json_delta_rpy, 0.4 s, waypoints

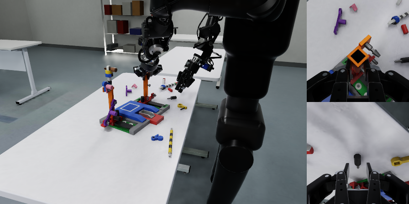R 317 -188 54, 38 33 -86, -66 75 0, 36. L 447 -41 149, 39 -57 -72, -82 -58 1, 22. Camera 28 912 470, 34 -85 -40, -93 -37 0

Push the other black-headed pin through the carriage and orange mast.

{"right": {"position": {"x": 14.5, "y": 13.4, "z": -35.8}, "rotation": {"roll": -0.1, "pitch": 0.4, "yaw": -0.5}, "grip": 0.41}, "left": {"position": {"x": 1.1, "y": -0.9, "z": 0.6}, "rotation": {"roll": -0.1, "pitch": -0.1, "yaw": 0.0}, "grip": 0.00}}
